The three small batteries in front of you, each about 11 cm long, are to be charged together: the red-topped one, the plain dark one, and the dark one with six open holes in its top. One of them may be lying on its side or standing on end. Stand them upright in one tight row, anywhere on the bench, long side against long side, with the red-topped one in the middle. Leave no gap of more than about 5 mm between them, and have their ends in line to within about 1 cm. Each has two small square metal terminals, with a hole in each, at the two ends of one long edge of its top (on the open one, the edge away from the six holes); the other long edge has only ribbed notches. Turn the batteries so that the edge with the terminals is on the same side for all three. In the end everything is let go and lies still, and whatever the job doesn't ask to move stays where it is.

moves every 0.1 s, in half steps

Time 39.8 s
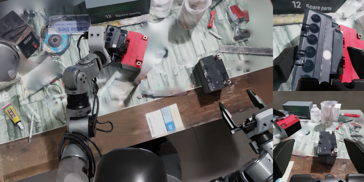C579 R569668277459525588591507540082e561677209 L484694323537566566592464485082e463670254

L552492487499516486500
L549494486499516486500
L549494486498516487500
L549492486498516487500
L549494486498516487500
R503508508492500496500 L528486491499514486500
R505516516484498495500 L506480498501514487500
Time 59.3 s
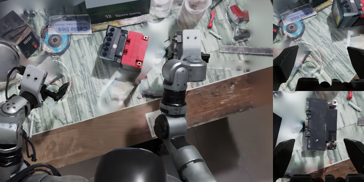C579 R541688313505585552600496497081e525658256 L442677291533567567590499457082e425659223

R513514515509508508500
R509522516506506505500e486496498
R501528519505502504500e484494499
R497536517
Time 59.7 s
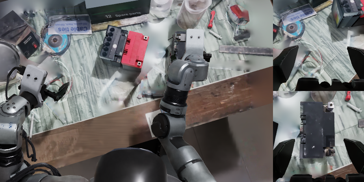C579 R543691316506584554600498493081e524658256 L442677291533567567590499457082e425659223

R500538517
R493538518
R492538516
R492538503495500504500
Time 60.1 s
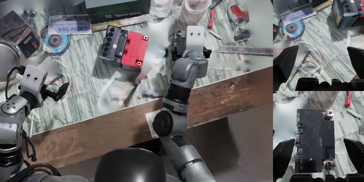C579 R544693321506581559600498493081e525656257 L442677291533567567590499457082e425659223

R492544496491500504500
R493550490489500505500
R493554488488500504500
R491554482486502505500
